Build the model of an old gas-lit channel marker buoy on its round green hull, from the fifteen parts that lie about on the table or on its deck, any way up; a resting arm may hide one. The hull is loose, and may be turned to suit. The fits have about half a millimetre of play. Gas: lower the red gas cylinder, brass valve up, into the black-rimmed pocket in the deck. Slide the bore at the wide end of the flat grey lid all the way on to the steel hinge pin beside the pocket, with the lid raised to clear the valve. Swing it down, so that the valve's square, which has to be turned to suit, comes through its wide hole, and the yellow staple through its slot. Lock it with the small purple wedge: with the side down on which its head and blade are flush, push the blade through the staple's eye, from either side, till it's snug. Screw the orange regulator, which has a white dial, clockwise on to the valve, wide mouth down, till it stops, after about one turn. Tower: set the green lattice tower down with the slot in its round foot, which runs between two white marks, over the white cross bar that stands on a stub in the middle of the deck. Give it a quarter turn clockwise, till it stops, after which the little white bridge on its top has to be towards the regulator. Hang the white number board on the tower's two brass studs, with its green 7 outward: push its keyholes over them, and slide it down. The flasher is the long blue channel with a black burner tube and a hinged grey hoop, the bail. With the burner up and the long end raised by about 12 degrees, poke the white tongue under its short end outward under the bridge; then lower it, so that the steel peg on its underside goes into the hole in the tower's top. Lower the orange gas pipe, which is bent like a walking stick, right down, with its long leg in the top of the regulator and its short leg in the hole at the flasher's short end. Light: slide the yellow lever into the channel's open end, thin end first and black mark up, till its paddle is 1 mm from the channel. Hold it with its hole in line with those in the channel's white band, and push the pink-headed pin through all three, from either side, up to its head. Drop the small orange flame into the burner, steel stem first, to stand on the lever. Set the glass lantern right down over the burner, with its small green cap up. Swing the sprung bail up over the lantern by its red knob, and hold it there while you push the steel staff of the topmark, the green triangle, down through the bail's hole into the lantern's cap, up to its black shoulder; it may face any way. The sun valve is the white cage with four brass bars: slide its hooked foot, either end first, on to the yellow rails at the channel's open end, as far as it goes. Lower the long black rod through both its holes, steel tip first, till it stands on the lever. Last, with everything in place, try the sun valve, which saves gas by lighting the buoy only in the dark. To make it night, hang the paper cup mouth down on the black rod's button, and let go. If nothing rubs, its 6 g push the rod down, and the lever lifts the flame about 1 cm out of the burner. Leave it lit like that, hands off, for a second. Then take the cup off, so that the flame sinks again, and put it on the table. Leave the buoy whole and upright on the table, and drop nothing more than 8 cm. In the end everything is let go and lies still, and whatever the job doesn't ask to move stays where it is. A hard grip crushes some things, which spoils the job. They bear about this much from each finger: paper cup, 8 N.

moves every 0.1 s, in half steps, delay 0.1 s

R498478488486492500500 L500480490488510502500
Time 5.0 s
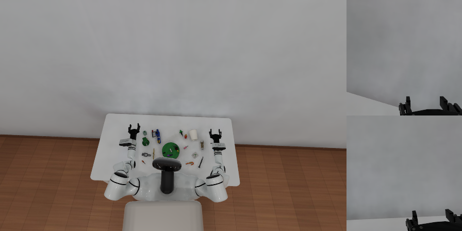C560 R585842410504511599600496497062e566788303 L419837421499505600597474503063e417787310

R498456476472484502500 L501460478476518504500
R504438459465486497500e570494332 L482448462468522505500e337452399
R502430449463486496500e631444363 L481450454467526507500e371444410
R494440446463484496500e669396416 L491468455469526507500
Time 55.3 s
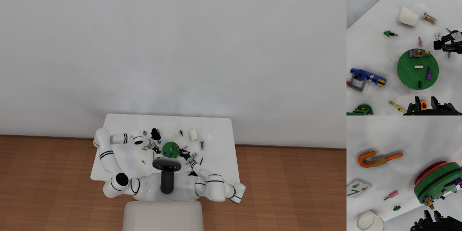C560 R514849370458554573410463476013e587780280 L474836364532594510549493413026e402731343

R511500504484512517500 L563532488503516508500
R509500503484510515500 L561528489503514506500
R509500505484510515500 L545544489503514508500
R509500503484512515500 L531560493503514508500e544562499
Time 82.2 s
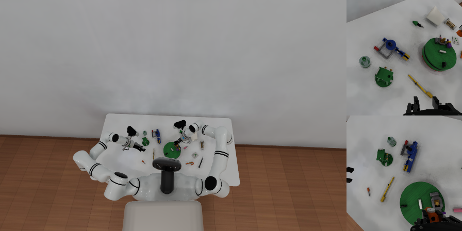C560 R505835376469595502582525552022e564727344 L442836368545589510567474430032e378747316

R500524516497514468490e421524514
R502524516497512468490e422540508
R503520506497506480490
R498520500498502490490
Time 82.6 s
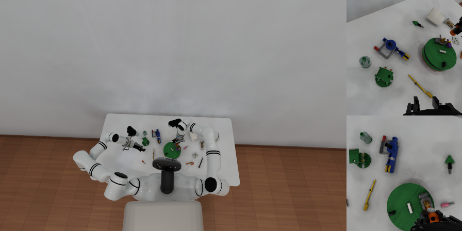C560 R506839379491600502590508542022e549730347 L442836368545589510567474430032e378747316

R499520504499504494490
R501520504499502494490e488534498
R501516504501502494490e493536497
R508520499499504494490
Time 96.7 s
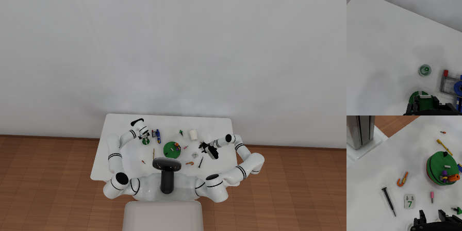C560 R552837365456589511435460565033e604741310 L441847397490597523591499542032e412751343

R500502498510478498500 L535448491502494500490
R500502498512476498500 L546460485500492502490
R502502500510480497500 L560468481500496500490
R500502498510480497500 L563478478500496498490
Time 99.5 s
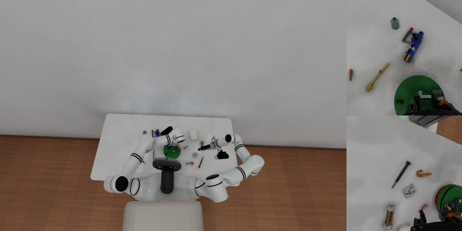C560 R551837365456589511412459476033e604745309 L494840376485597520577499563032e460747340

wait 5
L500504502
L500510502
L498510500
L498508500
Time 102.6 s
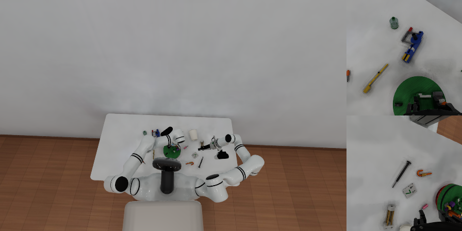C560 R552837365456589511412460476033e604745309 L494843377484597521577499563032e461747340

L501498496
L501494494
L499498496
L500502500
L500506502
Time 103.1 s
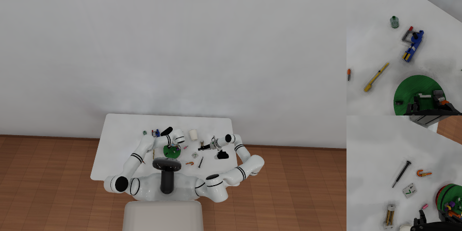C560 R552837365456589511412460476033e604745309 L494842376485597520577499564032e460746340

L500506500
L500508498
L500500500
hold
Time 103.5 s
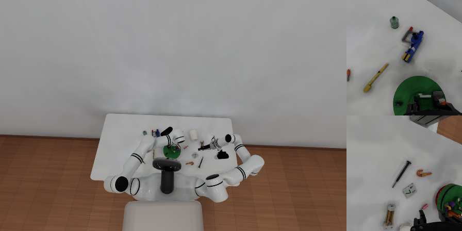C560 R552837365456589511412460476033e604745309 L494843376484597520577499564032e461747340

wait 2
L500498500505500503490
L502496498511500508490
L502498498507502507490
L502502498
L496504503
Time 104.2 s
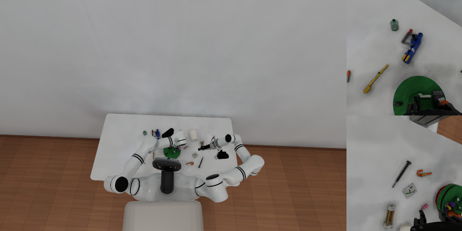C560 R552837365456589511412460476033e604745309 L494843376482595524577499563032e463747339

L500506500
L500508500
L500500500
L500500500
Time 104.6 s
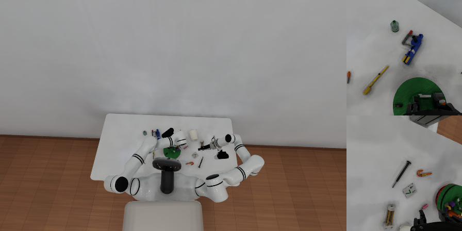C560 R552837365456589511412460476033e604745309 L494843376481595525577499564032e463747338

hold
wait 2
L500498498504500501490
L499496496507500505490
L499498496
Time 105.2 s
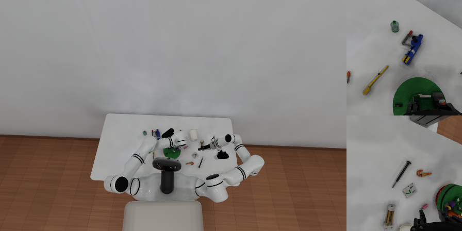C560 R552837365456589511412460476033e604745309 L494843376481595526577498564032e463747338

L500502500
L498504502
L498506500
L500508500
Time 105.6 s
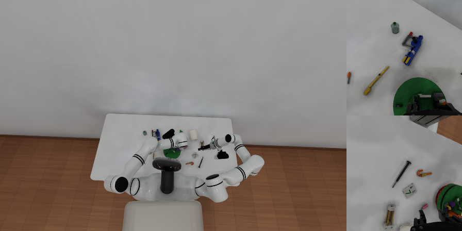C560 R552837365456589511412460476033e604745309 L494843376479594527577499564032e464747338

L500500500
L500500500
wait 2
L500498500502500502490
L502496500505500503490
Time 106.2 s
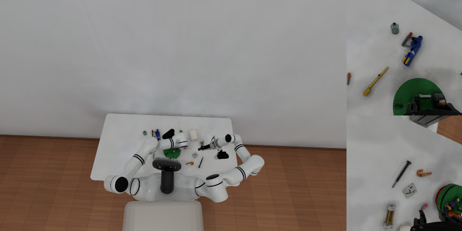C560 R552837365456589511412460476033e604745309 L494843376479594528577499564032e465747337

L502498500
L498502502
L496504503
L498506502
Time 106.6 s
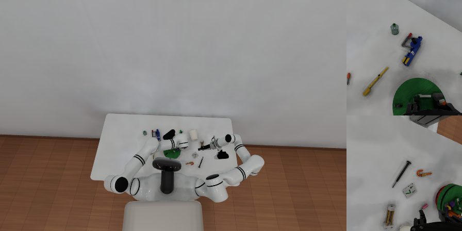C560 R552837365456589511412460476033e604745309 L494843376478593529577499563032e466747337

L500500500
L500500500
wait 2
L500498500
L500496498
L500498498
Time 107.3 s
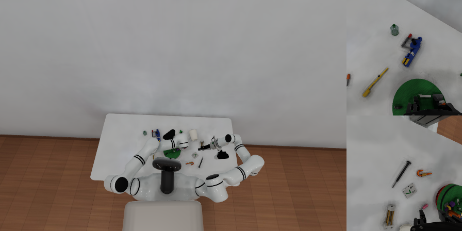C560 R552837365456589511412460476033e604745309 L494843376478593529577499563032e466747336

L496502503
L496504503
L498506502
L500508500
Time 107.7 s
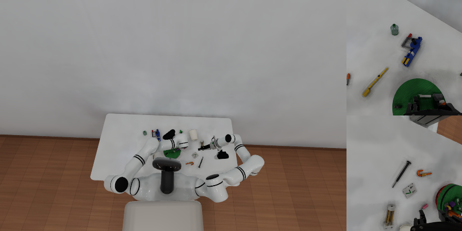C560 R552837365456589511412460476033e604745309 L494843377478593529577499563032e466747336

L500500500
L500500500
hold
hold
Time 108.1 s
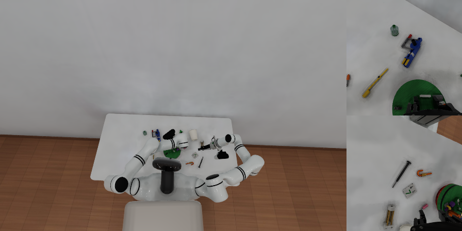C560 R552837365456589511412460476033e604745309 L494843377477593529577499563032e466747336

hold
L500498498505500505490
L499494496507500509490
L499494494505502507490
L498496500
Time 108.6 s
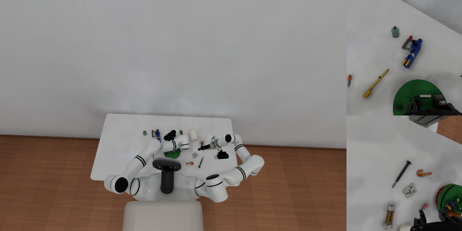C560 R552837365456589511412460476033e604745309 L494843376475592531577500563032e468748335

L497496505
L497496505
L499496504
L499496504
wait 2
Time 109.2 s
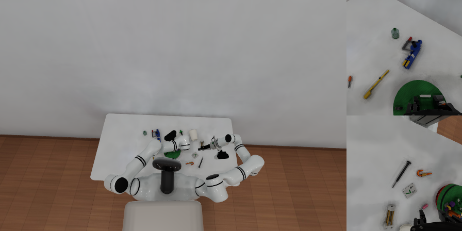C560 R552837365456589511412460476033e604745309 L494842376474591532578500563032e469748334

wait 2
L498502500
hold
L500504500
L500506500
L502508500
L500508502
L500508500
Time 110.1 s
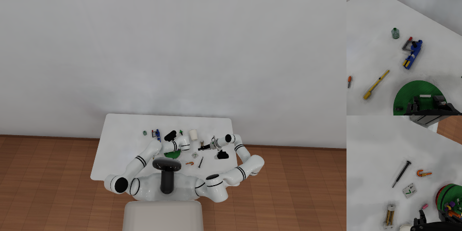C560 R552837365456589511412460476033e604745309 L494843377474591533578500563032e469748334

L500508500
L500510500e509496495
L500510500e509496495
hold
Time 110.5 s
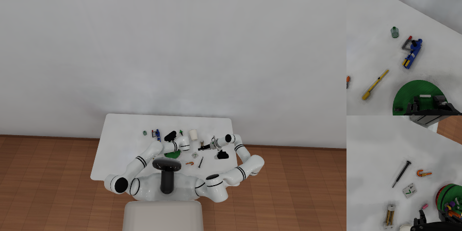C560 R552837365456589511412460476033e604745309 L494845377474591533578500563032e470748333

hold
hold
hold
L502502498503506504490
L504502497507512507490
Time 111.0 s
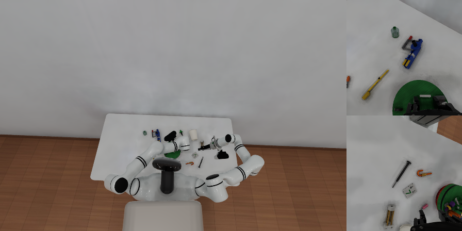C560 R552837365456589511412460476033e604745309 L494845377474591533578500563032e470748333

L504500499507524503490
L504500501502534502490
L503502504498536498490
L503500504498536498490
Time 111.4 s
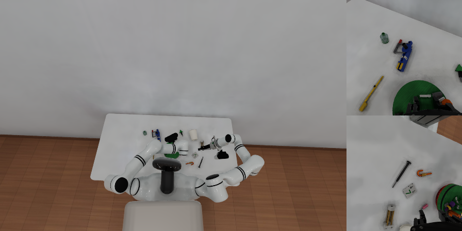C560 R552837365456589511412460476033e604745309 L495845377479589541589500546032e467746336

L502500502498536498490
L505500503500536500490
L505500503500536500490
L504500501500536498490e450508520
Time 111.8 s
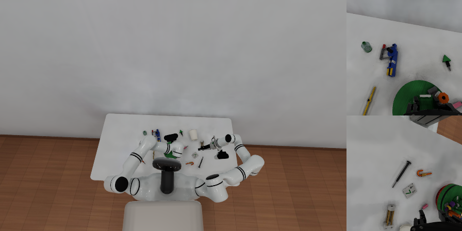C560 R552837365456589511412460476033e604745309 L496845377491589545598501519032e458744342

L502500502498536498490e444514519
L502500502498534498490
L502500502500534498490
L502500502500534500490
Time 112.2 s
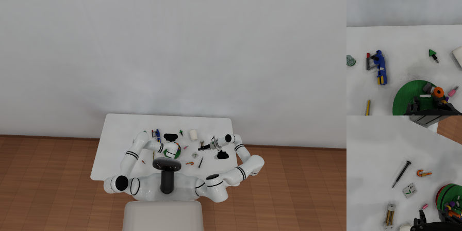C560 R552837365456589511412460476033e604745309 L497845377503589545600501491032e449744345

L502500502500534500490e447516508
L502500500500536498490e440522505
L500502500500534498490
L502500500500534498490
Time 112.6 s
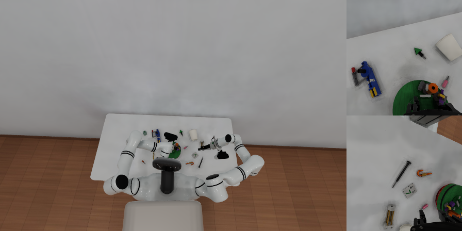C560 R552837365456589511412460476033e604745309 L499845376516589543593501464032e439746347

L500500500498534498490e450508502
L500500500498534500490e449514498
L500502500498532498490
L500500498500534498490
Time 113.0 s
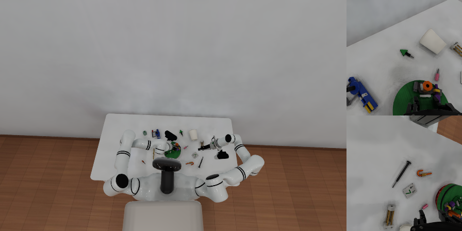C560 R552837365456589511412460476033e604745309 L500845376527589537579501439032e430746348

L500500498500534498490
L500500498498534500490e467502497
L500500498498532500490e469508495
L498502498498530498490
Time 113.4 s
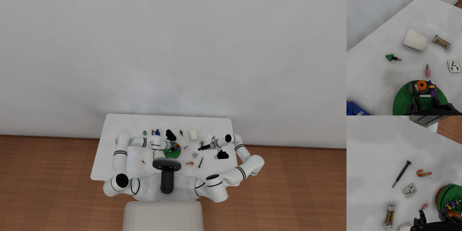C560 R552837365456589511412460476033e604745309 L500845375536589528559502419032e425744348

L500500488498518498490
L499500482
L502500475500502500490e484526490
L505500477e482532489
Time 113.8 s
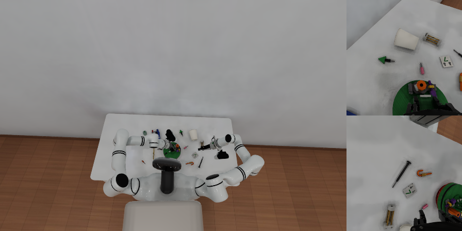C560 R552837365456589511412460476033e604745309 L500845373539589523550501413032e422744347

L505502479498502498490
L505502481
L505500479498504498490
L505500477
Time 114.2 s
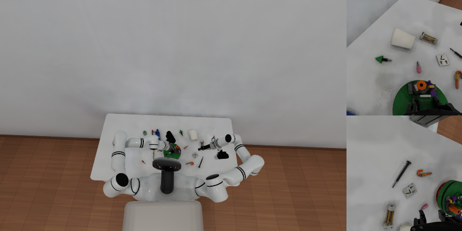C560 R552837365456589511412460476033e604745309 L501845370539589523548501412032e420748346

L503500481e493518493
L502502490e495518493
L503502493
L503500495
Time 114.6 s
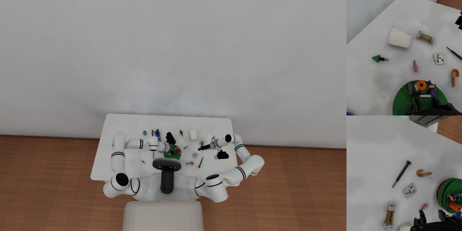C560 R552837365456589511412460476033e604745309 L501845368539589522548501412032e419750345

L503500495
L503500495
L503500495
L503500495
L503500495
L503500495500500500514
L503500495500500500514
L502500498500500500510
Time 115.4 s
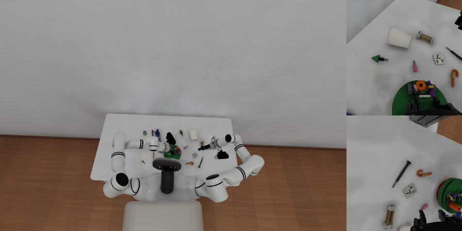C560 R552837365456589511412460476033e604745309 L501845367540589522547501412039e419750345

L497500505
L497500505
L499500504
L499500504
hold
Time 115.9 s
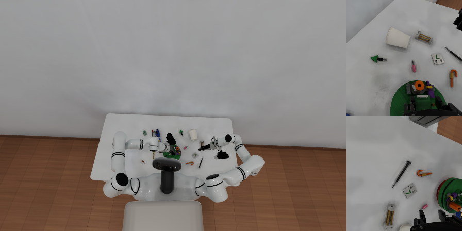C560 R552837365456589511412460476033e604745309 L501845367540589522548500412045e419750345

hold
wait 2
R494522499500490490524 L479478493498500500500
R490546500503482479524 L460458488496498499500
R482528503504486487514 L465470497
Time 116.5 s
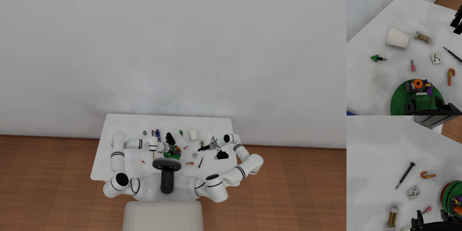C560 R552841365462592509410465473048e603745311 L499842366540589521547499412045e417748345

R483520505502488490500 L452490501496494499500
R490532502500486484500 L436496493493492497500
R482532503502484484500 L425496499491488497500
R483532505502484484500 L425498497491490497500
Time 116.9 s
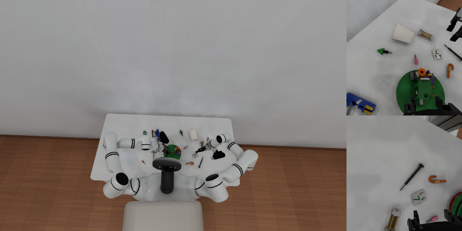C560 R550847365471596507410476464057e599747317 L489839365541589519551495414045e406744343

R482534503500482484500 L425496497491490497500
R482534503500482486500 L424498495490490498500
R484534502500484484500 L427496497491488495500e442482462
R486536500498484484500 L425496497491488495500e443482458
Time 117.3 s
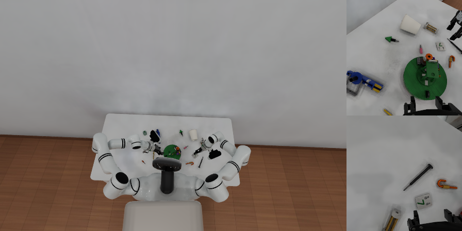C560 R548854365483598504412487453057e592750324 L475838364542589516555489418045e395739337

R482534501498482484500 L424498493490488498500
R484536500498484484500 L425496497490486498500
R482536501498482484500 L427496499491488497500
R486532500498484484500 L431498498491488497500
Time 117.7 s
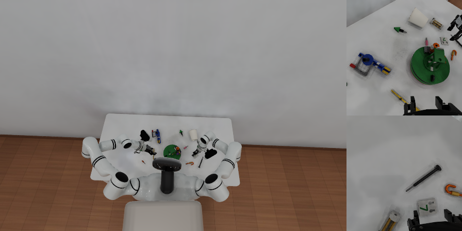C560 R547862365495600501417496444057e584753330 L460837363543589513560482422045e385735330

R486520500499490492500 L455498499494490499500
R492508499 L461500496494492499500
L465498497496494499500
L461502496494492499500
